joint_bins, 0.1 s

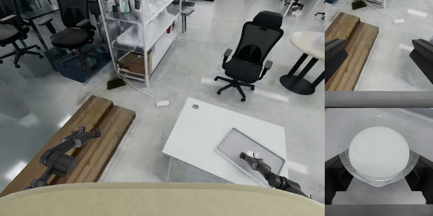R joints -86 63 79 -40 46 2 -7, 560 -589 52, 67 -22 -71, -31 -95 0, 53. L joints -81 -91 106 -100 18 44 -22, 610 390 251, 76 -3 -65, -1 -100 3, 78. Torso joints 433. Base. Camera 116 0 1014, 66 -2 -75, 0 -100 2

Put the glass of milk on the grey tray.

129 128 127 129 128 127 128 37 128 128 128 128 128 128 128 255 128 128 128 128
